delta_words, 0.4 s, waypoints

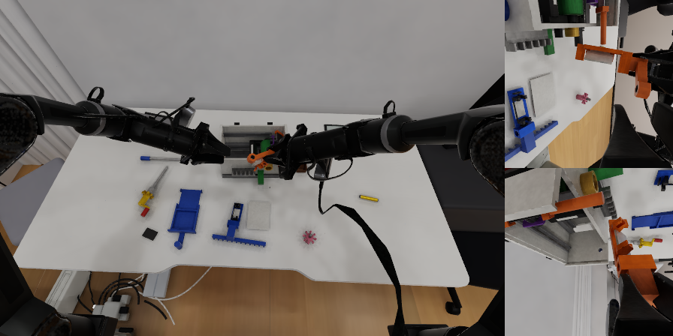R 46 491 356, -72 63 29, -33 5 -94, 20. L -71 471 344, 87 49 -1, 49 -87 -3, 28. Camera 684, 0 84 54, 100 0 0

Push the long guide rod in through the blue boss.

R left 6 up 7 tipaway 11 ccw 6 tipright 9 close 20 L left 64 down 2 away 4 tipaway 3 ccw 5 tipleft 14
